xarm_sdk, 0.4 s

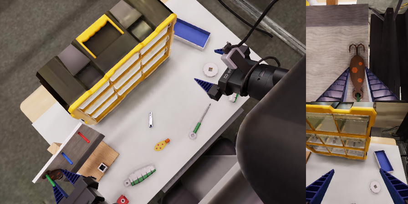R 249 -208 266, 81 15 -57, 17 -99 -1, 103. L 321 306 231, 88 12 -45, -13 99 0, 35. Camera 178 82 1016, 14 -14 -98, -71 -71 0
right.set_servo_cartesian([248.7, -208.2, 265.5, -178.8, -55.3, 8.7])
right.set_gripper_position(850)
left.set_servo_cartesian([321.0, 305.8, 231.2, 179.5, 63.1, -173.0])
left.set_gripper_position(290)

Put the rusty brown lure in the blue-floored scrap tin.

right.set_gripper_position(522)
left.set_servo_cartesian([314.9, 305.1, 236.6, 179.5, 63.1, -173.1])
left.set_gripper_position(0)
